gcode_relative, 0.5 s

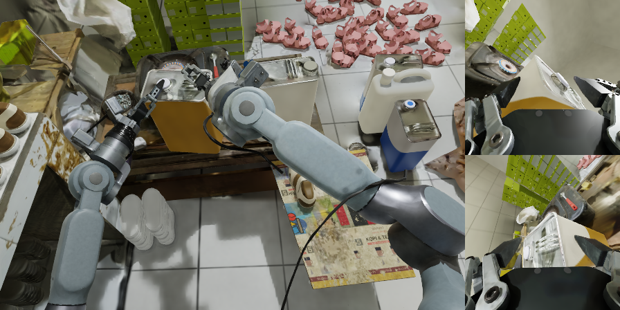R 748 140 580, 76 45 -46, -13 -59 -80, 101. L 751 252 569, 92 -39 3, -29 -61 74, 101. Camera 150 -8 1166, 53 8 -84, 1 -100 -9

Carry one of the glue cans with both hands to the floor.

T1 G91 G1 X12.9 Y-34.9 Z-30.0 A-2.8 B2.5 C-3.7 S101.4
T2 G91 G1 X5.6 Y18.6 Z-16.7 A1.1 B2.1 C2.9 S101.4
